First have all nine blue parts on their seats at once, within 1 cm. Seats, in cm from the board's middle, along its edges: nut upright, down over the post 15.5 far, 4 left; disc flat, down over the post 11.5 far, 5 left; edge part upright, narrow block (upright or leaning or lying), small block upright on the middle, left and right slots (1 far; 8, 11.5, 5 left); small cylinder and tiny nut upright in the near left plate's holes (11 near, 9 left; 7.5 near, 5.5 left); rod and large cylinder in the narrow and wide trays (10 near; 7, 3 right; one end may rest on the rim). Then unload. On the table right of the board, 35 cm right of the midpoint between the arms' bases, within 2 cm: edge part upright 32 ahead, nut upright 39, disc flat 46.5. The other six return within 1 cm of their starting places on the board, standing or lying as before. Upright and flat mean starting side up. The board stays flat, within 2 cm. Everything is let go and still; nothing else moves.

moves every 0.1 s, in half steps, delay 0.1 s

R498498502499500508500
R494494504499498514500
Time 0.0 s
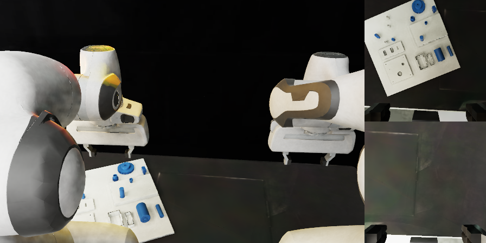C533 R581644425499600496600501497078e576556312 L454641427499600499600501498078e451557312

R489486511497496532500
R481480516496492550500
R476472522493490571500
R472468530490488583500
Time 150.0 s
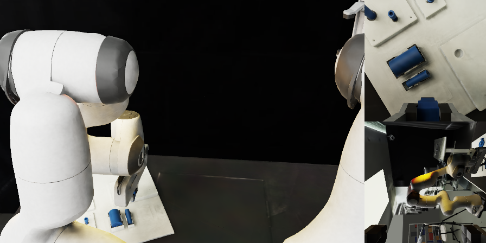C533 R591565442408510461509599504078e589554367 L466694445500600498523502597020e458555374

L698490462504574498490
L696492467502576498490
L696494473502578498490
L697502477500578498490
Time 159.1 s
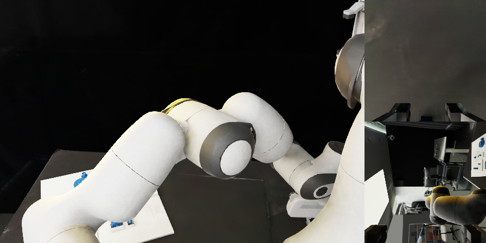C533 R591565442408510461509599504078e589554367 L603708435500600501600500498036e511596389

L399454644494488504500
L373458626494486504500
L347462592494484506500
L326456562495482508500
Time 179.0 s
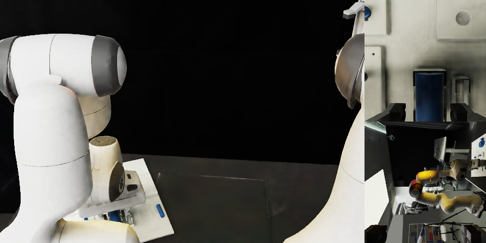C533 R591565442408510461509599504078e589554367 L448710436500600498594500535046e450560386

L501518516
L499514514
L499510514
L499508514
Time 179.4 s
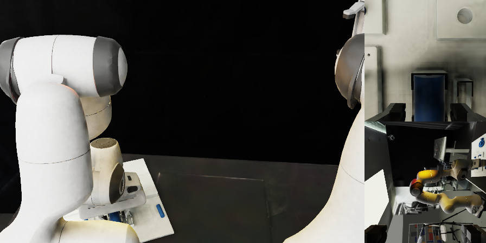C533 R591565442408510461509599504078e589554367 L448711436500600498594500535046e450561388

L499508514
L499508512
L499508510
L500508506
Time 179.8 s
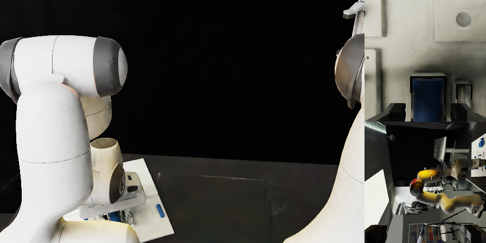C533 R591565442408510461509599504078e589554367 L448711437500600500594500535046e450562389

L500506504
hold
hold
hold
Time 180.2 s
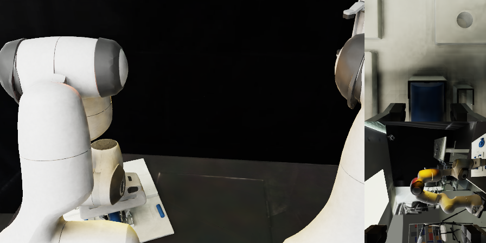C533 R591565442408510461509599504078e589554367 L448713438501600500594500535046e449563390

L500496498
L500496498
L500496498
L500496498
L500496498
L500496498
L500496498500500500492
L500496498500500500492
L500496498500500500484
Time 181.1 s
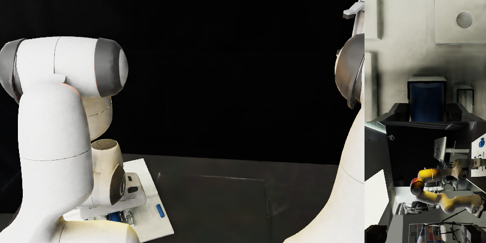C533 R591565442408510461509599504078e589554367 L448713438500600500594500535037e449563391

L500496498500500500484
L500496498500500500484
L500496498500500500492
L500496498500500500492
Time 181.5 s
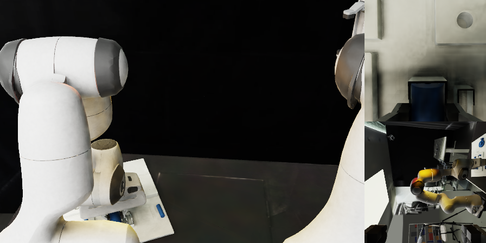C533 R591565442408510461509599504078e589554367 L448713438500600500594500535033e449563391

L500496498500500500492
L500496498
L500496498
L500496498
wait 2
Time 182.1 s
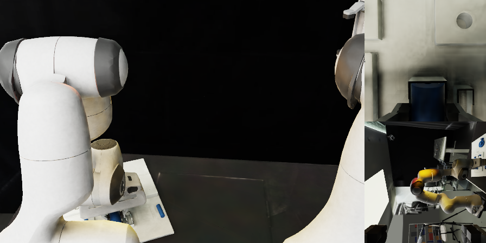C533 R591565442408510461509599504078e589554367 L448712438500600500594499535033e449563390

hold
hold
L500496498
L500490496
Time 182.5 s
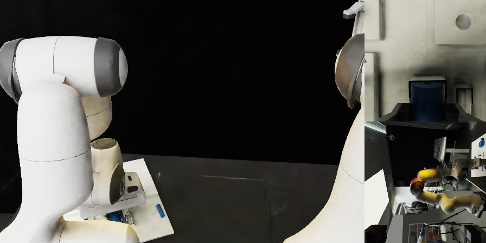C533 R591565442408510461509599504078e589554367 L448712438500600501594499535033e449562390

L500480496
L500470498
L500462498
L500454500
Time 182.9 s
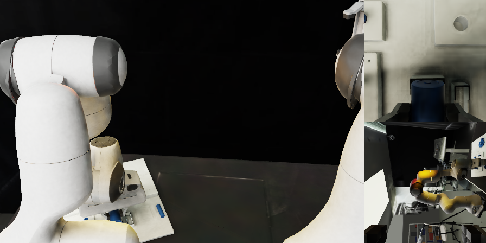C533 R591565442408510461509599504078e589554367 L448710438500600500594500534033e450561387

L500466500
L500478498
L500492496
L502500496
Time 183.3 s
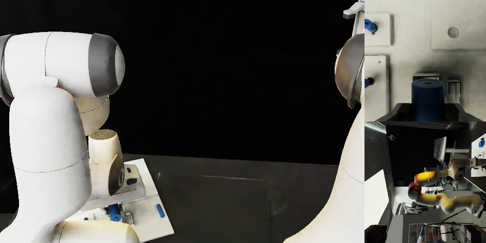C533 R591565442408510461509599504078e589554367 L448704438500600501594500534033e450558382

L502504498
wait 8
L513488507
L523472512
L558468526500496500490
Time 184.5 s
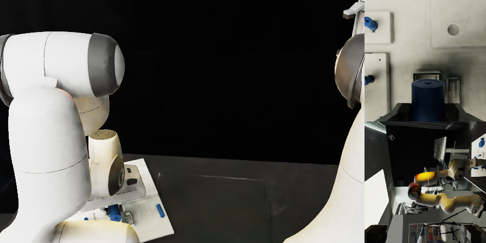C533 R591565442408510461509599504078e589554367 L449704437500600500594500534033e450557381

L589464537
L608486542502492500490
L612510541500494500490
L587532531500494500490
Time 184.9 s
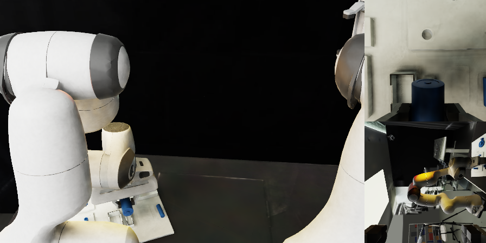C533 R591565442408510461509599504078e589554367 L459701442501600500594499534033e453557380

L558552526
L529554518498494502490
L513548515
L505538514
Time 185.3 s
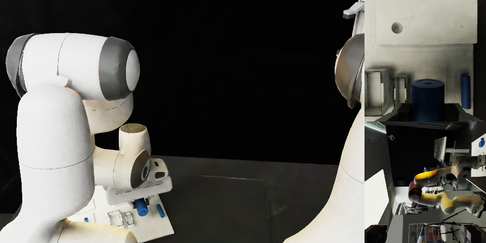C533 R591565442408510461509599504078e589554367 L468705444502600499594499535033e456559384

L503530514
L501524514504496502490
L503524512504496502490
L503524512
